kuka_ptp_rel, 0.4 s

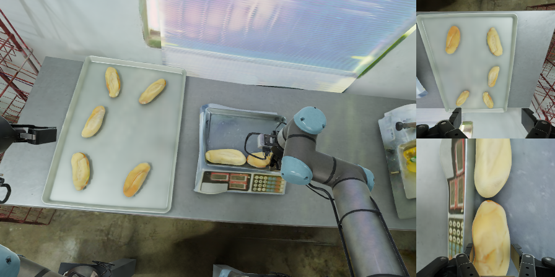R joints 76 -88 118 -119 -90 74, 472 -289 141, -1 0 -100, 100 3 -1, 60. L joints 71 -127 112 -103 -81 -16, 376 362 432, 49 0 -87, 1 100 1, 88. Camera 165 26 972, 40 -9 -91, 6 -99 13

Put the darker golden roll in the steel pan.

R: PTP_REL {A1 5.34, A2 -4.22, A3 -7.74, A4 12.10, A5 -0.02, A6 -2.42}
R: GRIP(60.0)
